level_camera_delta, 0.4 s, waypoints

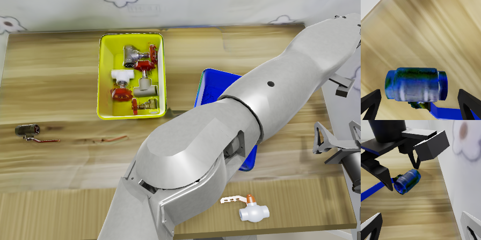R 427 498 115, -2 39 92, 100 -1 3, 89. L 383 563 252, 15 98 -10, -61 1 -79, 89. Camera 605, 5 97 25, 100 -5 0

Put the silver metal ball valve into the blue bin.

L502518496500500500499
